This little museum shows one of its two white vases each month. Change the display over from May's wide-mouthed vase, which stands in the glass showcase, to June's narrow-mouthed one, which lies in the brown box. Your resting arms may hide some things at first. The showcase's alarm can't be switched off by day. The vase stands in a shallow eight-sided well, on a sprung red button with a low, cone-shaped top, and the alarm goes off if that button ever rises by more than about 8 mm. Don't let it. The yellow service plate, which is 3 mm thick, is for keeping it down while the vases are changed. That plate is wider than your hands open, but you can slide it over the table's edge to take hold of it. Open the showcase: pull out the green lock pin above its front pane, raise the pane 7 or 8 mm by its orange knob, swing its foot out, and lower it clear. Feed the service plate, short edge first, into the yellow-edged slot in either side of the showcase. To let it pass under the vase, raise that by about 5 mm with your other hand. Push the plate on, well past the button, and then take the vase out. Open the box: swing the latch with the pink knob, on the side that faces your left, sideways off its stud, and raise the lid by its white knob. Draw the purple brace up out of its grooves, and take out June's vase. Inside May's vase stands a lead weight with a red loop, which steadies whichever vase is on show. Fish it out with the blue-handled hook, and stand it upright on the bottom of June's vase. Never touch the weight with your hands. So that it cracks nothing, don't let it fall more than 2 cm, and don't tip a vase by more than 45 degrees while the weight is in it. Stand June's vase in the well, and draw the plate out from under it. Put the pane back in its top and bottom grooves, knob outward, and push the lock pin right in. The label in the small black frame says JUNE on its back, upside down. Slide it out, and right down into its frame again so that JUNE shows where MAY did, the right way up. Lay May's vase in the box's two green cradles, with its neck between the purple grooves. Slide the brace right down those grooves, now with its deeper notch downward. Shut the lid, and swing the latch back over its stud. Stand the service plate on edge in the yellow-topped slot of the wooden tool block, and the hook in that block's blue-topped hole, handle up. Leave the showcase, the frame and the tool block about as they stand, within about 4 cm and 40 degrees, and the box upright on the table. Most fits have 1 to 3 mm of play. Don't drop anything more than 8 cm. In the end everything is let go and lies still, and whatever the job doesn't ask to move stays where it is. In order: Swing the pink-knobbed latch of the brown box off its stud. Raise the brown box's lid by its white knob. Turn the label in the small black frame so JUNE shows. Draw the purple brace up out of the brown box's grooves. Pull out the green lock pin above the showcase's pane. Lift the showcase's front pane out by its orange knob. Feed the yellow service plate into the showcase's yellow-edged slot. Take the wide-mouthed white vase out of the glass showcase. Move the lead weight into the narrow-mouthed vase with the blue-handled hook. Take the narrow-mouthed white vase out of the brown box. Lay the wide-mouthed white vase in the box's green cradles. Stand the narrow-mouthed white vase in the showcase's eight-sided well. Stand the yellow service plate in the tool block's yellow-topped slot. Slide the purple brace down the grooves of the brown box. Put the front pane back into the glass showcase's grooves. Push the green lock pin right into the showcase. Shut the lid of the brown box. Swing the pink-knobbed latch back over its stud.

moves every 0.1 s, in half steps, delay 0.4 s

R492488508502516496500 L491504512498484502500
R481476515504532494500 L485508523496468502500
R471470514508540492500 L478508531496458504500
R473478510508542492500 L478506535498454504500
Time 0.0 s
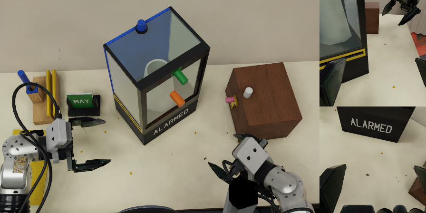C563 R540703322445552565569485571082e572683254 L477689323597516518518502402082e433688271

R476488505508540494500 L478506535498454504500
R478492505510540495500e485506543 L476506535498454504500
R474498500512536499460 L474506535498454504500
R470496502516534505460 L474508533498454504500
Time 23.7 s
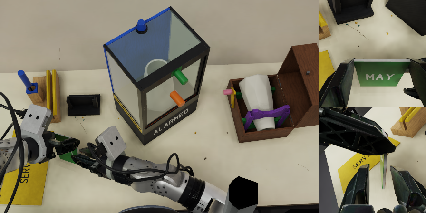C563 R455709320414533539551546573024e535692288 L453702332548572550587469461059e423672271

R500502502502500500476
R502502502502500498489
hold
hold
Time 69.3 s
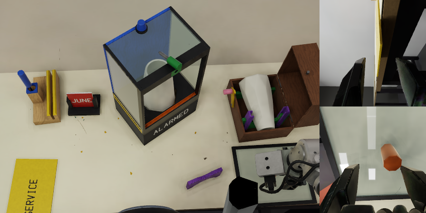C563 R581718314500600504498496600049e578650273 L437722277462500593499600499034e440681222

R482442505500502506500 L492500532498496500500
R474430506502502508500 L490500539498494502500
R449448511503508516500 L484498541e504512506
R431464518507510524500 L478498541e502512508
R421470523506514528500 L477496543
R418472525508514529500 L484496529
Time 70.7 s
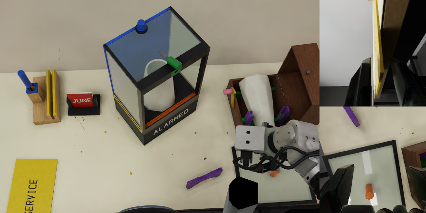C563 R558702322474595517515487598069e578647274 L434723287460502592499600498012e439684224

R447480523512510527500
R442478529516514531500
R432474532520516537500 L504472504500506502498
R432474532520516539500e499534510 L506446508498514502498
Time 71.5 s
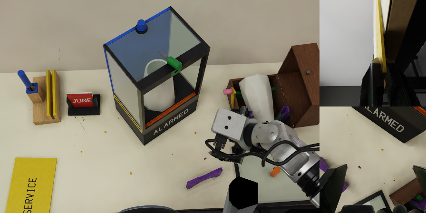C563 R537699330451578539537479590079e577651277 L433721288462504592500600496003e438682225

R455466523524516539500 L533450546504544498498
R459464522524516539500 L533454546504542496498
R463464520522516539500 L533460548504542494498
R467464518522516539500 L533462550506542494498
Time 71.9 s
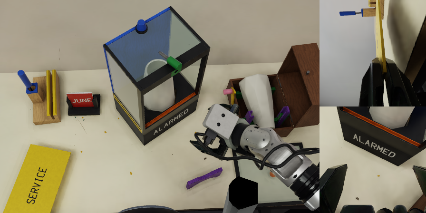C563 R528697335441562553551478583079e577657278 L437712292482507598497600493003e430672226

R471464516522516539500 L533466554506542494498
R473462512522516537500 L531468556508542494498
R477460511522516535500 L527476556508540496498
R480464507518514533500 L523480551508536496498
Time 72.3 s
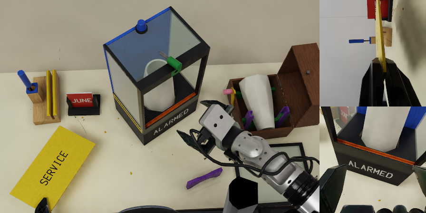C563 R520695339437541566565482574079e576664277 L443705300510507599497600493003e423664235

R484470505514510527500 L516488541504526498498
R488474503513508521500 L510498531502520498498
R490478501509506515500 L506506526502516500498
R492482500507506512500 L505506524504514502498
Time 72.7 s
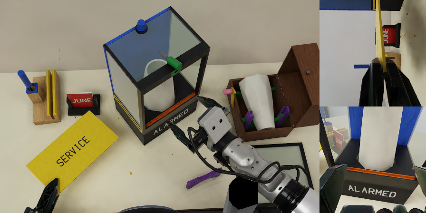C563 R516692342438523575575489565079e575671277 L448701308533504594498600496003e420660243

R490486497505504512500 L503508518504512504498
R488486495507502510500 L501504516504510502498
R488486495507502510500 L501502518504508502498
R488486495505500510500 L501500518504508502498
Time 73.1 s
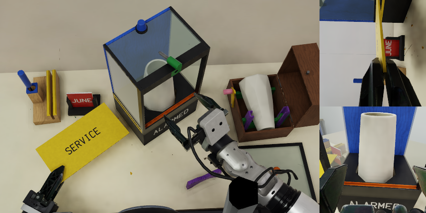C563 R514688343442509581581495559079e573676276 L452700315547502588500600498003e420663247

R488488495503500510500 L501500520504508502498
R490490497504500508500 L499498514504504502498
R492492496 L495496510
R492494496 L496492506
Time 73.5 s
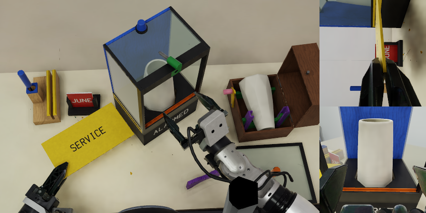C563 R513687344444505583583497556079e572678276 L453702317552502585499600498003e420666248

R492496496 L496490508
R492494496 L496490508
R492494496 L496488508506500500498
R494494498 L496490508
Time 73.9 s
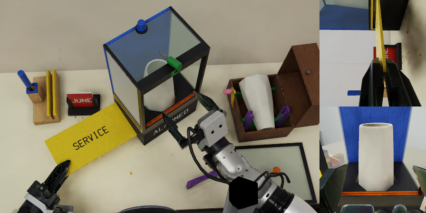C563 R512686344445501583583499555079e571679276 L454703319555503584498600497003e420668250

R496496498 L496492506
L498494504
hold
hold
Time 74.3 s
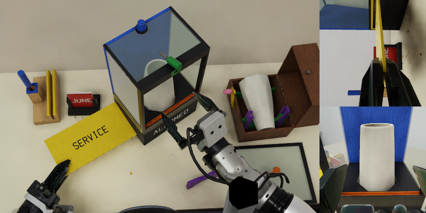C563 R512686344444501583583500556079e571679276 L454703319555503584498600498003e420668250

hold
hold
R485500523 L506498498
R469500544 L510498499502502500498
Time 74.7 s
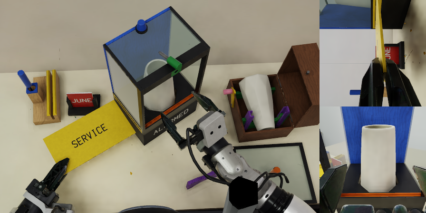C563 R511685343444500583583500556079e570680277 L453702320555502584498600499003e420668250

R462506562 L510498499
R466516562496504494500 L506502498
R482516541496502494500 L504502498
R484514537496502496500
R482510537
R478504541
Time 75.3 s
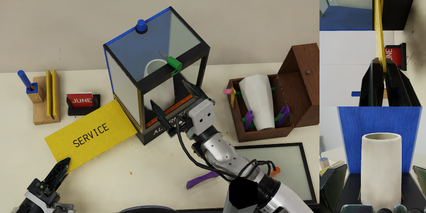C563 R505684351444498583583500556079e565681283 L454702320555501583498600501003e420668250

R488506527
R497506514 L502502502
R502506506 L504502508498502500498
R500502504500500498460 L501502514
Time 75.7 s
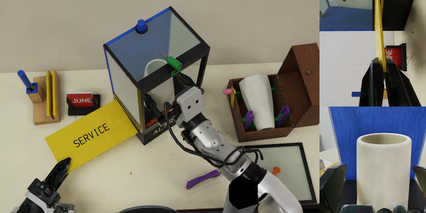C563 R500685357444499583583500556079e560682288 L454702320555500583498600501003e420668250

R500500502500500498460 L499502516
R500498502500500498460 L505500514
R500498502500500500460 L501498512
R500498502500500500460 L506500506500496498498
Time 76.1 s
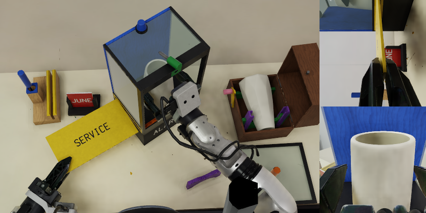C563 R500686359444500583583500556073e557682290 L454702320555501583497600501003e420668250

L510500503500492498498
L514500501502492500498
L514500501502492500498
L510500501
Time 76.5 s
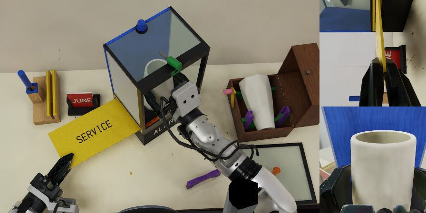C563 R500686360444501583583499556066e557682290 L455702323556502583497600500003e420670251

L506500498
hold
hold
hold
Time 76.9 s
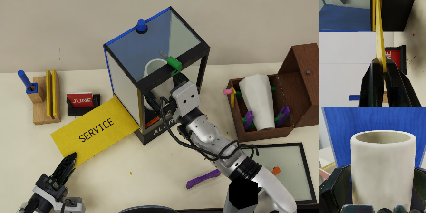C563 R499686360444501583583499556066e557682290 L457703323552501585498600500003e421672250

R500496500 L508498502
R500494500 L514498507
R500492500 L520498509500498500498
R500490500 L519498511
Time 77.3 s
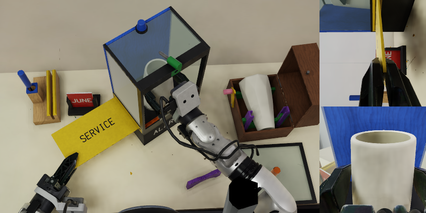C563 R499686360444501583583499556066e557682290 L458703323552501585498600500003e421672250

R500490500 L521498511
R500490498 L521498511
R500490498 L521498511500498500498
R500490498 L521498511
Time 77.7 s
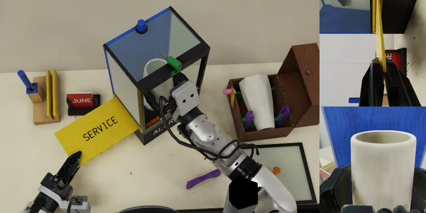C563 R499686360444502583583499556066e557682291 L460703324551501586498600500003e422674250

R500490500 L523498511
R500490500 L523498511
R500492498 L531498520
R500492498 L544496529
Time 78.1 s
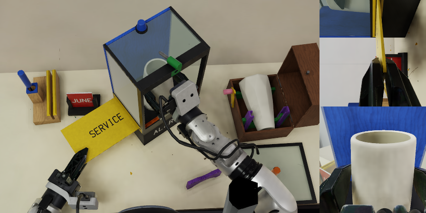C563 R499686360444502583583499556066e557682291 L463703326550501586498600500003e423677251

R494492496 L554494533
R488500493 L552496529
R492502496 L531498518
R492502496 L529500516
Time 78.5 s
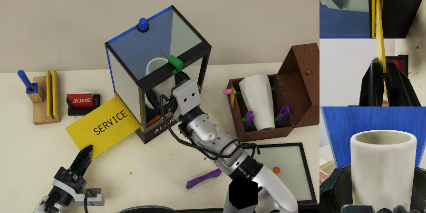C563 R501686360446503584584498554067e558682291 L465703328548501588498600500003e424679252

R494502498 L529498516
R494502498 L533498518
R496502498 L521498511
R496502498 L520498509
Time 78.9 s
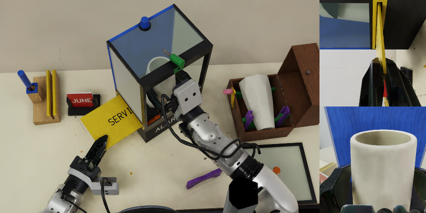C563 R501685360446501584584499554067e558681291 L474703334549502587498600499003e428686257

R496500498 L518498507
R496500498 L520498509
R496502498 L520498509
L520498509
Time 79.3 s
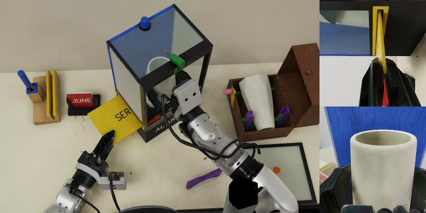C563 R501685360446501584584499554066e558681291 L477703336549502587498600499003e430688260

L520498509
L516498507
L510498503
L508498500
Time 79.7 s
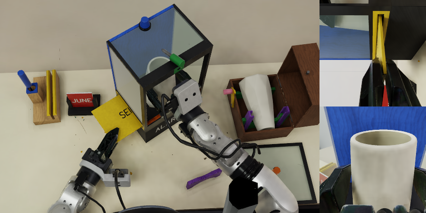C563 R501685360446501584584499554066e558681291 L480703338549502587498600499003e431690262

L508498500
L506498500
L506498500
L506498498
